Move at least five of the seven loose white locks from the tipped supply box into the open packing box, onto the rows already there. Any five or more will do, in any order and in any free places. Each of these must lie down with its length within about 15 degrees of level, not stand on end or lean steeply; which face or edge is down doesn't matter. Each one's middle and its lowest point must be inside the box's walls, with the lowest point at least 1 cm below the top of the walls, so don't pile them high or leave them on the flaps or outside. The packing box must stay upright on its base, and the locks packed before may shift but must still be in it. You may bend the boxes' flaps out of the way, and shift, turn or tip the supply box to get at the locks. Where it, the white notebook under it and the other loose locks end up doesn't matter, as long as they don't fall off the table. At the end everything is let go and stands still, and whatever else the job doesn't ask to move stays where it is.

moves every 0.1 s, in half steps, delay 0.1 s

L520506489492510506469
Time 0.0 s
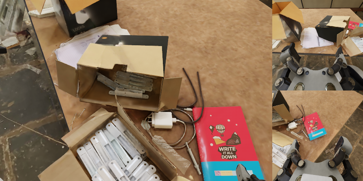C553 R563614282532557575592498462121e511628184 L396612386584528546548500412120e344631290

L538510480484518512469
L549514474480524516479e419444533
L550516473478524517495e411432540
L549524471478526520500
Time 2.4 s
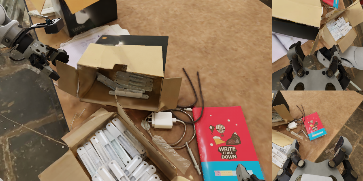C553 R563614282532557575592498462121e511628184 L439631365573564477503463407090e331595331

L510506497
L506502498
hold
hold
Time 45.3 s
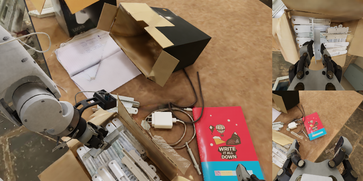C553 R563614282532557575592498462121e511628184 L473652314547588503562469428021e399540346

L506508495
L503504498
hold
hold
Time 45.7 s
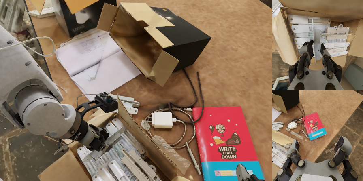C553 R563614282532557575592498462121e511628184 L474654313547588503562469428021e400541346

hold
L503504500
L503510498
L502512496
L502512496
L503512498
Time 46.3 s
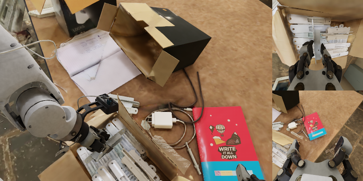C553 R563614282532557575592498462121e511628184 L474655313547588503563469428021e401542346

L503512498
L502514499
L502514499
L500514497
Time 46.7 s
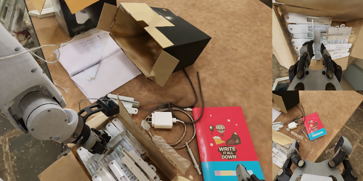C553 R563614282532557575592498462121e511628184 L475658312547588503563469428021e403544346

L500512497
L502514499
L501510502
L500510500
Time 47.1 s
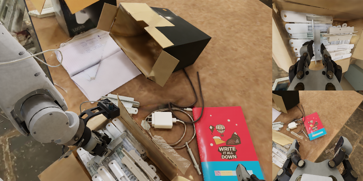C553 R563614282532557575592498462121e511628184 L475660312547588503562469428021e404546346

L499514498
L497514500
L500500500
hold
